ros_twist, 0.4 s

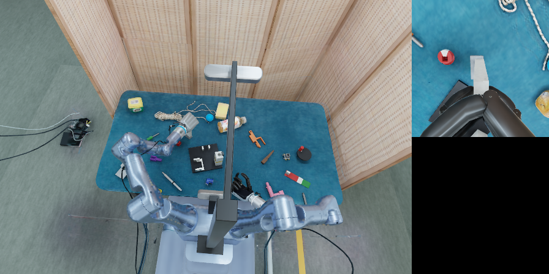R 267 -132 140, 96 -7 26, 25 55 -79, 22, tips -29 100 108, -51 117 133, -52 87 95, -55 85 65, -70 83 53. L 516 170 134, 3 -1 -100, 80 -60 3, 17, tips 19 101 111, 44 112 136, 38 76 82, 48 74 63, 62 70 51. Camera -155 32 1297, 47 2 -88, 8 -100 2

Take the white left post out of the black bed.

right_twist: {linear: {x: 0.000, y: 0.000, z: 0.000}, angular: {x: 0.00, y: 0.00, z: 0.00}}
right_gripper: {position: 0.027}
right_thumb: {thumb_x: 0.000, thumb_y: 0.000, thumb_z: 0.000}
right_index: {index_x: 0.000, index_y: 0.000, index_z: 0.000}
right_middle: {middle_x: 0.000, middle_y: 0.000, middle_z: 0.000}
right_ring: {ring_x: 0.000, ring_y: 0.000, ring_z: 0.000}
right_little: {little_x: 0.000, little_y: 0.000, little_z: 0.000}
left_twist: {linear: {x: 0.073, y: 0.007, z: -0.049}, angular: {x: 0.00, y: 0.01, z: 0.25}}
left_gripper: {position: 0.000}
left_thumb: {thumb_x: 0.000, thumb_y: 0.000, thumb_z: 0.000}
left_index: {index_x: 0.000, index_y: 0.000, index_z: 0.000}
left_middle: {middle_x: 0.000, middle_y: 0.000, middle_z: 0.000}
left_ring: {ring_x: 0.000, ring_y: 0.000, ring_z: 0.000}
left_little: {little_x: 0.000, little_y: 0.000, little_z: 0.000}
